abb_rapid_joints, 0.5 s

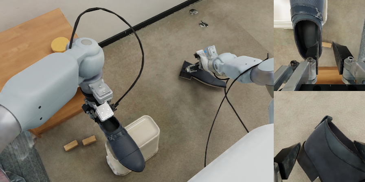R joints -17 39 -67 34 101 -7 -18, 550 -580 83, 58 2 -82, -10 -99 -9, 85. L joints -52 -77 95 -86 -25 -29 75, 419 38 432, -19 11 -98, -2 99 12, 22. Camera 121 86 1202, 37 -26 -89, -56 -83 0
T_ROB_R: MoveAbsJ [-17.2,39.2,-67.0,34.4,100.8,-6.9,-17.7], vmax, fine, tool0;
T_ROB_R: g_MoveTo 84.7;
T_ROB_L: MoveAbsJ [-51.5,-77.2,94.7,-86.4,-24.8,-28.7,74.5], vmax, fine, tool0;
T_ROB_L: g_MoveTo 22.4;

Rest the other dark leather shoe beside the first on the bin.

T_ROB_R: MoveAbsJ [-16.7,33.1,-68.3,42.2,85.4,-4.2,-28.9], vmax, fine, tool0;
T_ROB_R: g_MoveTo 46.7;
T_ROB_L: g_MoveTo 22.8;
